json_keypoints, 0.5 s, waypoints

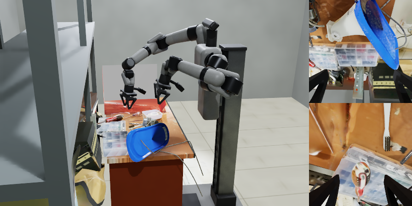R 458 -94 128, 12 1 -99, -41 91 -4, 60. L 300 199 268, 30 0 -95, -5 100 -1, 89. Camera 465 1805 836, -8 -94 -34, -100 9 0
{"right": {"points": [443.2, -95.4, 247.4, 473.8, -130.3, 129.7, 441.4, -57.3, 126.8]}, "left": {"points": [263.5, 198.9, 382.8, 297.0, 253.5, 267.7, 302.2, 144.9, 269.0]}}

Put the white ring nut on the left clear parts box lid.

{"right": {"points": [293.1, -181.7, 194.1, 303.9, -222.0, 74.5, 277.8, -145.2, 73.8]}}
